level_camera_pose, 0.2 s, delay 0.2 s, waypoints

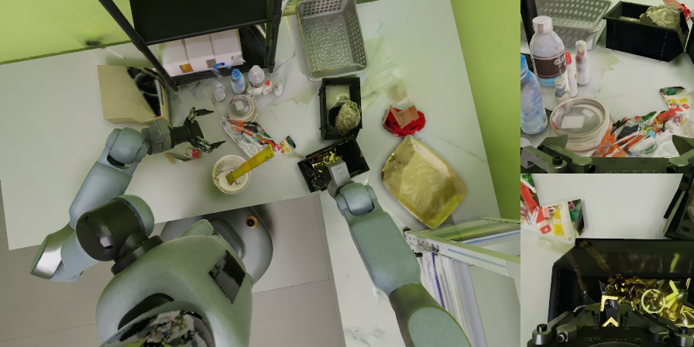R 208 1019 85, -16 91 37, 92 0 40, 17. L -123 924 213, 75 59 31, 40 -2 -92, 103. Camera 1052, 1 100 6, 100 -1 0
R552755271484591537592500540017 L469731303575559531540498408103

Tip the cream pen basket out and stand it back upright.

R552752272484592537592500540018 L468731301
